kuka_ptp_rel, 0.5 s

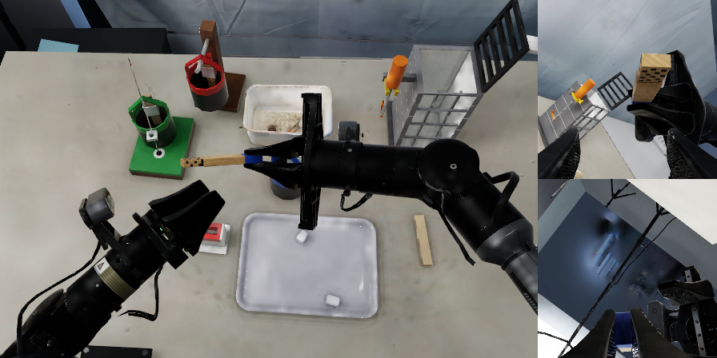R joints 29 86 -70 80 49 50, 269 48 353, 19 95 -26, -77 -1 -63, 9. L joints -27 46 -23 41 -29 -86, 223 112 333, 72 -69 10, -54 -46 71, 58. Camera -3 4 850, 44 5 -90, 5 -100 -3

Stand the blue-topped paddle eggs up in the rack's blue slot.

R: PTP_REL {A1 0.28, A2 -0.28, A3 1.99, A4 1.56, A5 -0.77, A6 -1.92}
R: GRIP(0.0)
L: PTP_REL {A1 -0.42, A2 -0.24, A3 -0.14, A4 -0.10, A5 0.89, A6 0.10}
L: GRIP(57.9)
